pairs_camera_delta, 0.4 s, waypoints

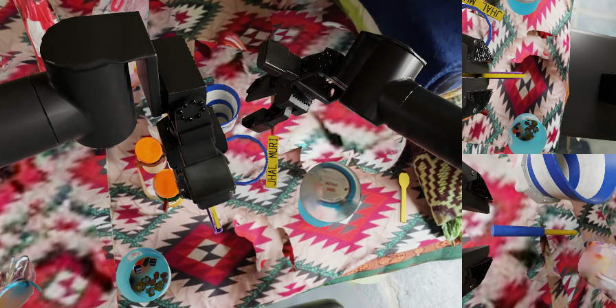R 36 -97 903, -63 17 76, 16 -92 34, 43. L -40 53 661, 8 56 83, -94 33 -13, 5. Camera 865, 0 -35 -94

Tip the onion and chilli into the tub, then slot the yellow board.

R: position x=+0 y=+0 z=+0 rotation rx=+0.0 ry=+0.1 rz=+0.0 grip=-1 | L: position x=+0 y=+6 z=+14 rotation rx=-0.1 ry=+0.0 rz=+0.2 grip=-5
